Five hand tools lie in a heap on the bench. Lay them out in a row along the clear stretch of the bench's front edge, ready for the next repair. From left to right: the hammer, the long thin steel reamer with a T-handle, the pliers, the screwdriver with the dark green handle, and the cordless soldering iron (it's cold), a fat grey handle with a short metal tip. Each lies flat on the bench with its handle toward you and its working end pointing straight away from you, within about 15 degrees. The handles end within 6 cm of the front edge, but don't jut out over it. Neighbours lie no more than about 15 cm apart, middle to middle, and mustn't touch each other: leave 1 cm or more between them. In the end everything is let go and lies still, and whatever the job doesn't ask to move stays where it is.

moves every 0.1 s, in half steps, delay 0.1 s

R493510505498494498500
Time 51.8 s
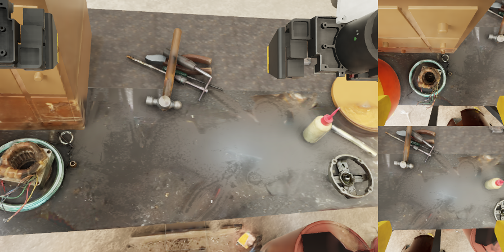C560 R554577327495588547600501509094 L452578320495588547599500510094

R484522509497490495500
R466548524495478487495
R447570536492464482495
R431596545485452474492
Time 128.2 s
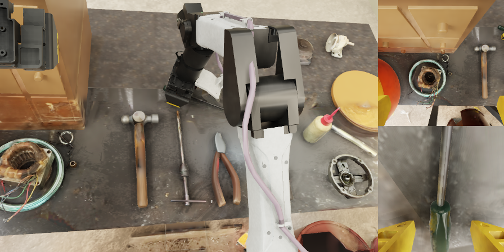C560 R516670373483598503476499403050 L453578320495588547599500510094

R507504497
R507504497
R507504497
R507504497
R507504497
R507504497
R507504497
R507504497499500496460
R507504497499500496460
R504504493498500498472
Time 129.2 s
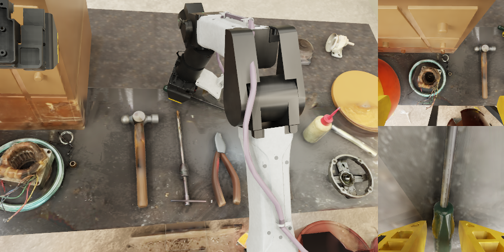C560 R517670373483598504475499403022 L453578320495588547599500510094

R501502494498500498484
R502504492498498498485
R501504494498498498485
R501498496
R500494500500498498490
R499480504502500498490
R499466506504500499490
R501444506506498499490
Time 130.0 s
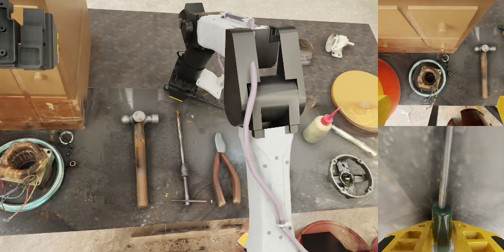C560 R517670373483598504475499403016 L453578320495588547599500510094

R502424509508498500490
R503410505510498502490
R503398507512498502490
R500402510511498504490
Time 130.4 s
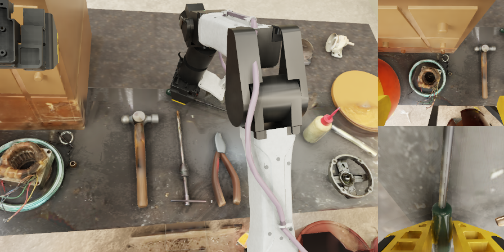C560 R519667369486599498475495403016 L453578320495588547599500510094

R499414516513498505490
R497432522513498505490
R495440523515498505490
R494442527515498505490
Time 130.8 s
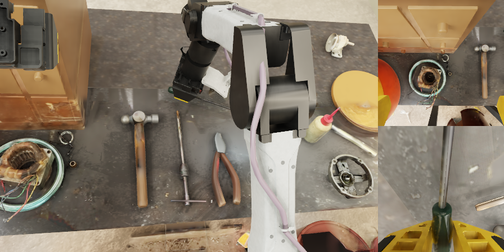C560 R520663367486599497475493403016 L453578320495588547599500510094

R494442527515498505490
R494442529517498506490
R494442529517498506490
R494448527515498505490
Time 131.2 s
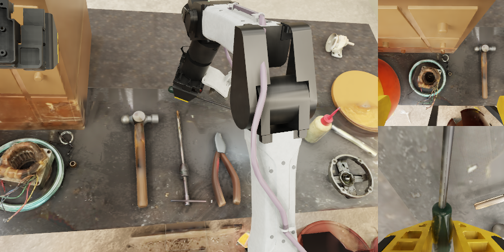C560 R520661367486599498475494403015 L453578320495588547599500510094

R493464521511498504490
R495484515505500503490
R494494509
R494496507
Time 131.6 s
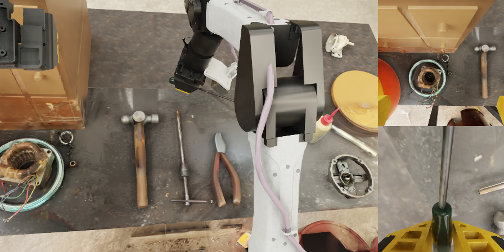C560 R519656370485599503475499403015 L453578320495588547599500510094

R497500503
hold
hold
R498504498
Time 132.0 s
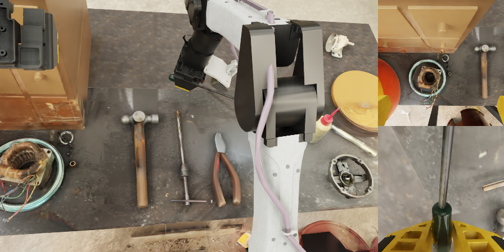C560 R519655371485599504475500403015 L453578320495588547599500510094

R498506498
R498506498
R498504498
R498504498
R500504498
R500506498
R506506489500492498490
R514506481500484498490
R532508456499462494490
R551504435500444492490
R566494420504424491490
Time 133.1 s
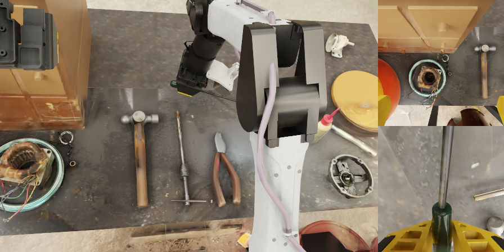C560 R521657366485599500485497401015 L453578320495588547599500510094

R575488416508408491490
R581490409508398491490
R583496405506392491490
R584502401504390491490
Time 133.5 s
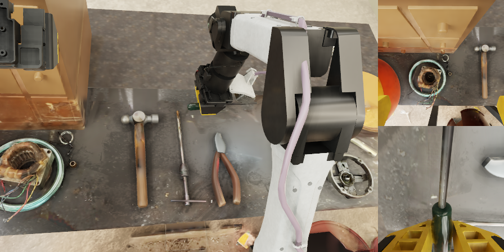C560 R532656353487599495525498403015 L453578320495588547599500510094

R584504401502388490490
R584504401502386492490
R586502402499384494490
R587504400499384496490
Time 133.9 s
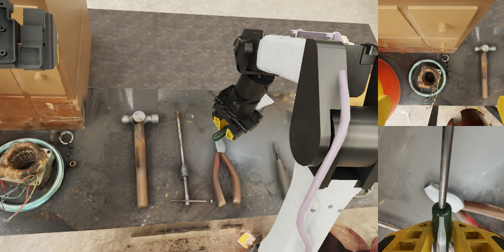C560 R545656338492599490569498428015 L453578320495588547599500510094

R585504399497384497490
R580510401494388499490
R576514404492390500490
R563532417492406500490
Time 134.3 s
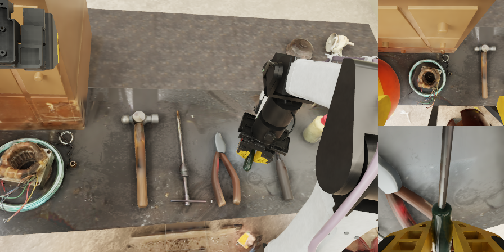C560 R558656323497599486596499471015 L453578320495588547599500510094

R549546431494420501490
R529558449494444499490
R515564458492464498490
R505558466490478500490
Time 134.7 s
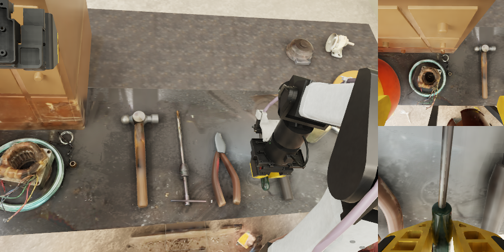C560 R565662317502599487600499505015 L453578320495588547599500510094

R502554462486488499490
R502538464488492499490
R501530467490496498490
R499522467490496498490
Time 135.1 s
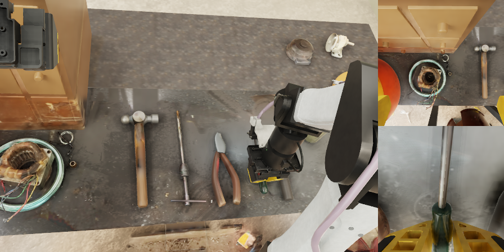C560 R566667317502599486599499511015 L453578320495588547599500510094

R499520465490498498490
R499518465490498500490
R499518467490498500490
R499518467490498500490
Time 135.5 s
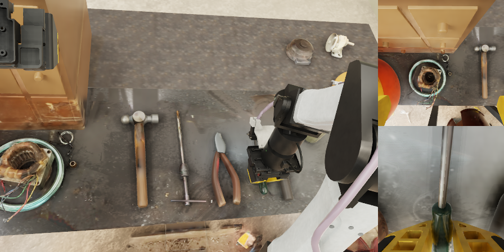C560 R566668316503599486599499511015 L453578320495588547599500510094

R498518469490498498490
R500514473492498498490
R501508486
R501504494
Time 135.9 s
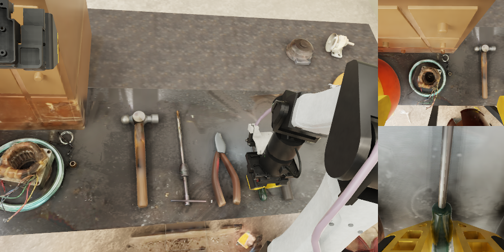C560 R565670313503598482599499512015 L453578320495588547599500510094

hold
hold
hold
hold
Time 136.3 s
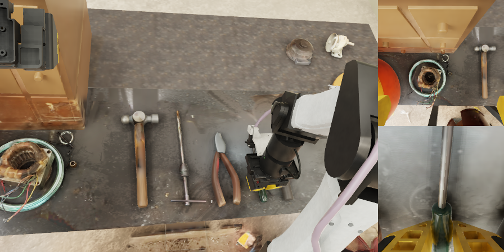C560 R566670312503598482599499512015 L453578320495588547599500510094

hold
R500500500500500500518
R500500500500500500518
R500500500500500500514
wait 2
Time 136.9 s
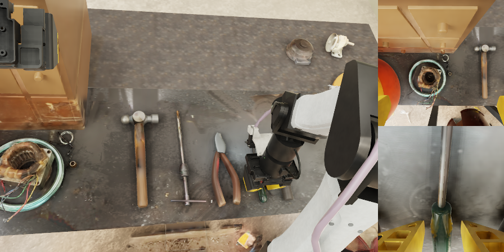C560 R566670312503598482599499512032 L453578320495588547599500510094

hold
R500490510504500501500
R502482519508500500500
R503454533515500497500
R502426547524500495500
R493386554534502495510
R482360555540502496510
R460344543543504501517
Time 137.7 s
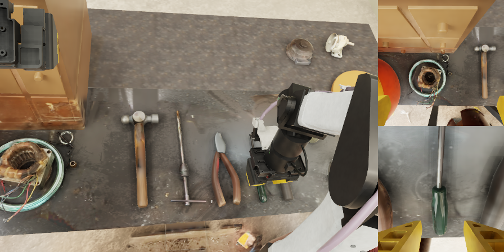C560 R566660314505599489599496512039 L453578320495588547599500510094

R440338530544504505513
R428338522547506510519
R422336522548508514513
R428350520544508515515
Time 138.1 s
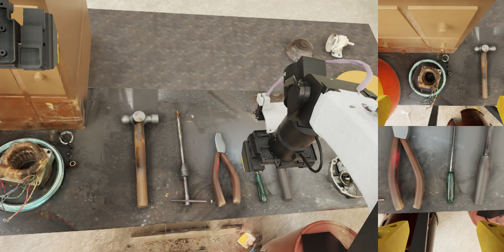C560 R558636314505600507599494512063 L453578320495588547599500510094

R434364515540510515510
R448396514532508513508
R460418514526508512500
R475444511518506510500
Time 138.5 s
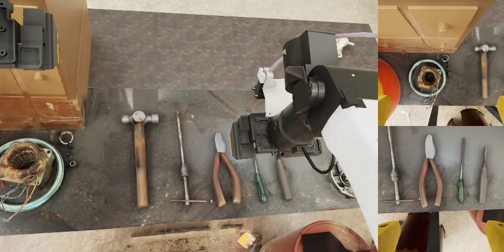C560 R550619315502597523600496509078 L453578320495588547599500510094

R480460508512504509500
R484466509511502506500
R484468509511500506500
R484468509511500506500
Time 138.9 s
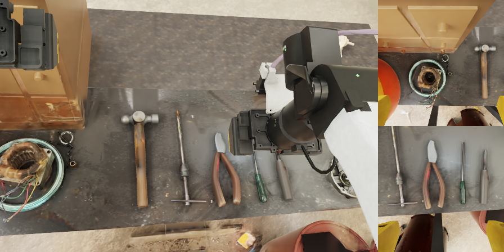C560 R549617315502597525600497506078 L453578320495588547599500510094

R484468509509500506500
R488472508509500506500
R493484505505500503500
R496494499
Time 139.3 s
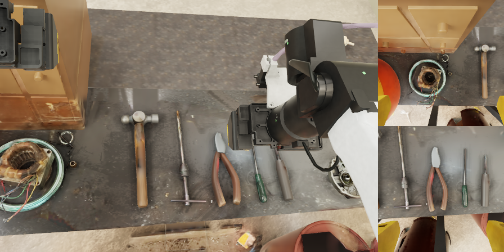C560 R548614316500596529600499506078 L453578320495588547599500510094

hold
hold
hold
hold
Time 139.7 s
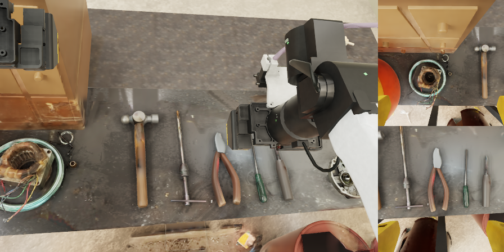C560 R547613316499596530600499506078 L453578320495588547599500510094

hold
hold
hold
hold
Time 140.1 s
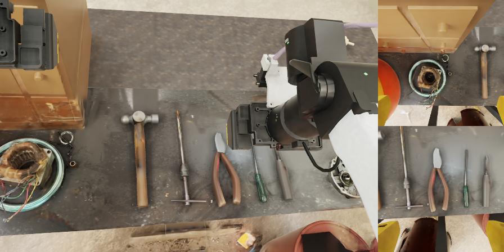C560 R547613316499596530600499506078 L453578320495588547599500510094

hold
hold
hold
hold
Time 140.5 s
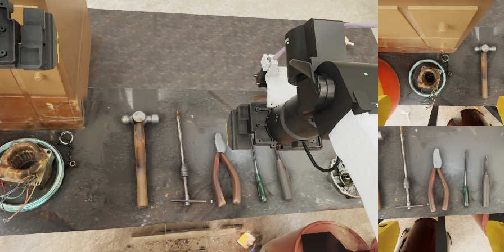C560 R547613316499595530600499506078 L453578320495588547599500510094

hold
hold
hold
hold
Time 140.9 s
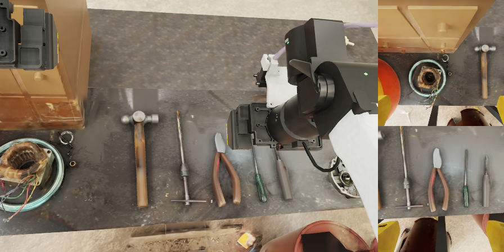C560 R547613316499595530600499506078 L453578320495588547599500510094

done
